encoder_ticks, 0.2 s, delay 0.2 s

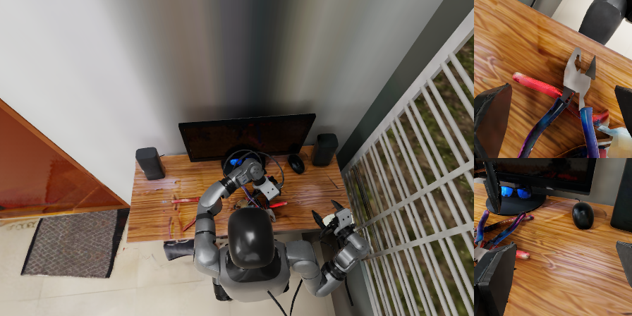R joints 15 -16 -72 -38 23 47 81, 168 -283 151, 89 38 -26, 39 -92 -2, 80. L joints -90 14 -64 34 -19 -4 -87, 227 -99 107, -47 -40 -79, -51 85 -12, 80. Camera -95 48 1098, 46 -3 -89, -8 -100 -1
2221,1861,1231,1615,2306,2579,2970,80,1029,2210,1323,2435,1828,2004,1053,80

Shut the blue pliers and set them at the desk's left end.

2221,1861,1231,1615,2306,2579,2970,80,912,2163,1192,2482,1878,1933,1024,80
